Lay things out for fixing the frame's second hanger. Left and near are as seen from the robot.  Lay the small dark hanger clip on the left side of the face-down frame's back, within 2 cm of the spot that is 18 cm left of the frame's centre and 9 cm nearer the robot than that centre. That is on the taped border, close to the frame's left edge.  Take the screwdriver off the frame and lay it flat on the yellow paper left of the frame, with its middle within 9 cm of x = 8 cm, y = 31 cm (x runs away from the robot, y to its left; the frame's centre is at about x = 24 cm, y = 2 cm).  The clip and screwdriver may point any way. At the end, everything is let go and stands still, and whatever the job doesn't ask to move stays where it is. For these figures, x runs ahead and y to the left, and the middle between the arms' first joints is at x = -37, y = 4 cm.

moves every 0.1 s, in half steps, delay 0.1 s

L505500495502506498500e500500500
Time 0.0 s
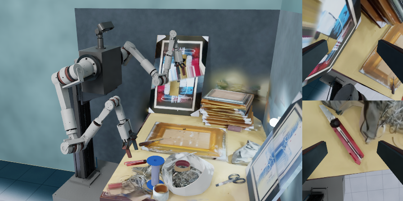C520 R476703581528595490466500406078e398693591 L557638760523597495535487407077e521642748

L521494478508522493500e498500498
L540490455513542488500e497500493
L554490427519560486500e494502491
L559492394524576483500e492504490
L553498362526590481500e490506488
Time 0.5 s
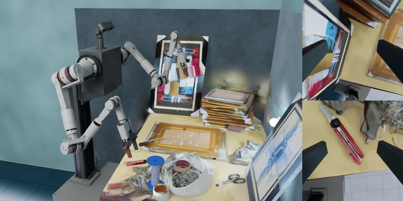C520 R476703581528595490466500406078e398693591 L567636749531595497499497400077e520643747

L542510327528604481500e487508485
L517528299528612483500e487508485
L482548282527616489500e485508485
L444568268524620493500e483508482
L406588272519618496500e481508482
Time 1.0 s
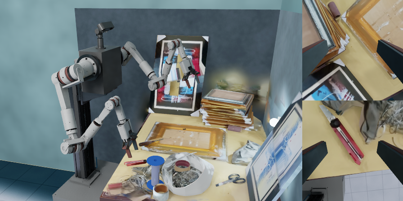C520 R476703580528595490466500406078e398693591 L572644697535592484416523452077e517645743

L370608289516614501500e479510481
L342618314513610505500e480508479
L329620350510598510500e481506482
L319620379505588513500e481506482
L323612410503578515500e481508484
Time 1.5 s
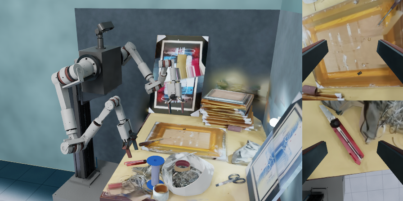C520 R476703580528595490466500406078e398693591 L534675647505595471416520550077e512648739

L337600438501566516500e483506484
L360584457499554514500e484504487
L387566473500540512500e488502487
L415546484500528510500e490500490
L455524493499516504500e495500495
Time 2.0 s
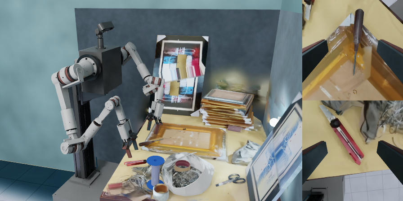C520 R476703580528595490466500406078e398693591 L498698633478594475449511585077e508649736

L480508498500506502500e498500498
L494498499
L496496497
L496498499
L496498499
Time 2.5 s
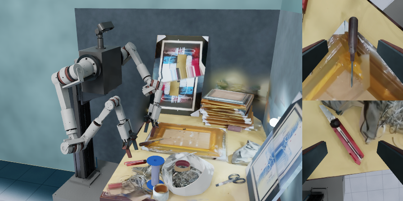C520 R476703580528595490466500406078e398693591 L494700632475594476453510587077e508650735

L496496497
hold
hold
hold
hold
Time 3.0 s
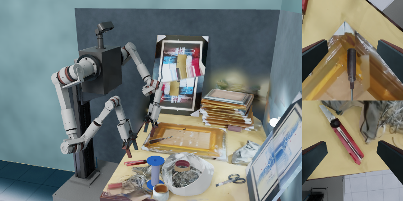C520 R476703580528595490466500406078e398693591 L493700632475594476453510588077e507650735

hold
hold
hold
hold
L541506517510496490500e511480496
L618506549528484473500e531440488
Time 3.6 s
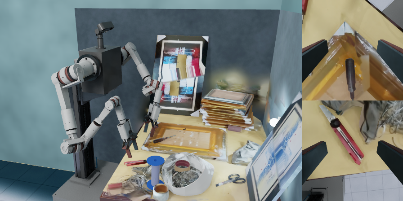C520 R476703580528595490466500406078e398693591 L494700633476594477453509588077e508649735

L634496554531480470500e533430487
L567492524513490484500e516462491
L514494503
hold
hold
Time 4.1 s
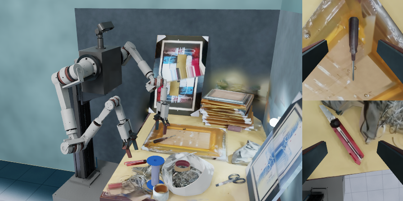C520 R476703580528595490466500406078e398693591 L513700641492599490446504584077e513639733

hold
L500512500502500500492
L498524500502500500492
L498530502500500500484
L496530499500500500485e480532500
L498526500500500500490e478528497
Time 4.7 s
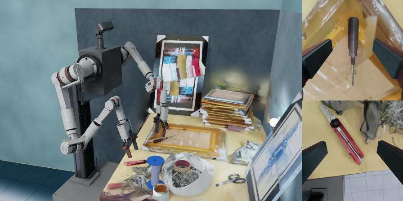C520 R476703580528595490466500406078e398693591 L513704640492599491446504584063e512641733

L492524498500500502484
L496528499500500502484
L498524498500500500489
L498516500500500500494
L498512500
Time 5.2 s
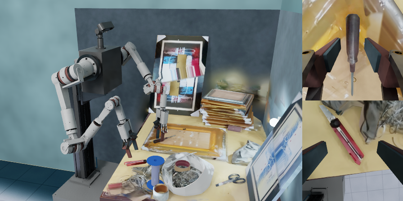C520 R476703580528595490466500406078e398693591 L512711640492599490446504584041e509645733

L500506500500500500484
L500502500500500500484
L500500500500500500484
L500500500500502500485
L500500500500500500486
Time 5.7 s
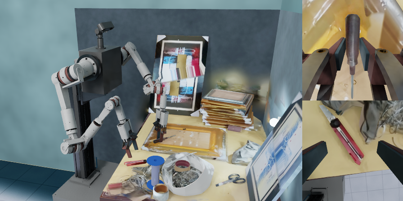C520 R476703580528595490466500406078e398693591 L512712640492599490446504584023e509646733

L500500500500500500492
L500500500500500500492
L500488500500500500492
L500476500
L500472500
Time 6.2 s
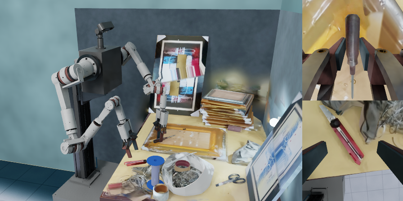C520 R476703580528595490466500406078e398693591 L512710640492599491446503584023e509645733

L500472500
L500472498
L500470498
L502470498
L502478498
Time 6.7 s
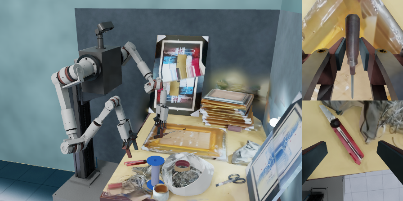C520 R476703580528595490466500406078e398693591 L512703640492599491446503584023e511642733

L500488500
hold
hold
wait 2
L502500500500498500490e500498500
L506496499498490500490e498506502
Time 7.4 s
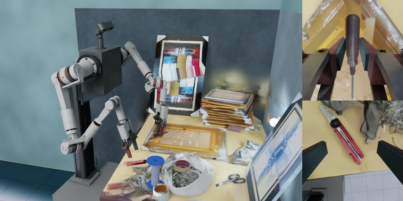C520 R476703580528595490466500406078e398693591 L512701640492599490446504584023e511641733

L515488499496480499490e493516503
L522484501496472499490e489524506
L532482505494462499490e484532507
L543480511492454500490e483540513
L553480519491444502490e479546514
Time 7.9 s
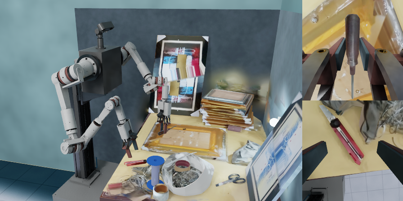C520 R476703580528595490466500406078e398693591 L519697641497599485426508566023e509646734

L565480532489434502490e474550517
L572484548489426504490e469554520
L578492567491420506490e465554519
L582500588492414507490e463554521
L580510606494410507490e461552521
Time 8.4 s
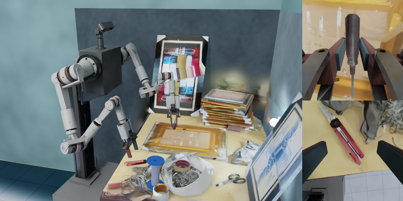C520 R476703580528595490466500406078e398693591 L538692654508597478400509502023e501660739

L574520626496406509490e457550520
L563528642498404512490e457548522
L547534649500406512490e459542522
L533538658502408511490e457540520
L515540654504416509490e457536520
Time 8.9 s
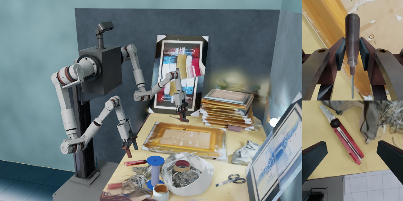C520 R476703580528595490466500406078e398693591 L555698691516598489437501423023e490672744

L502538639504426509490e462530517
L493532621505434507490e469524514
L488526600505446505490e473520513
L487520575505462505490e480514510
L490512541504480503490e489508506
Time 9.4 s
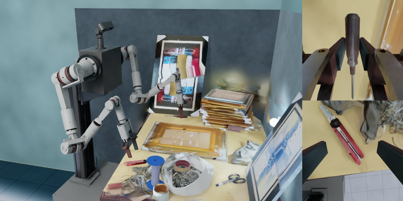C520 R476703580528595490466500406078e398693591 L555706725512599503494504400023e482679748

L497504514500492500490e495504503
hold
hold
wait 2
L500512502
L500524502
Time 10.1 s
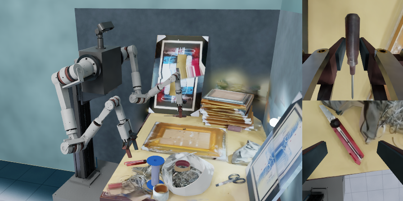C520 R476703580528595490466500406078e398693591 L554708728512599505500505400023e480680750

L498528500e510518539
L498528500e517520548
L503522505
L500516502
L500512500e519510537
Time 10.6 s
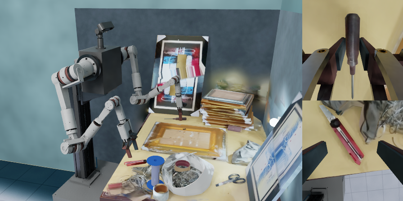C520 R476703580528595490466500406078e398693591 L554714729512599504501504400023e481684757

L500508500500500500518e519508535
L503502507502502500518
L500500500500500500514
hold
hold
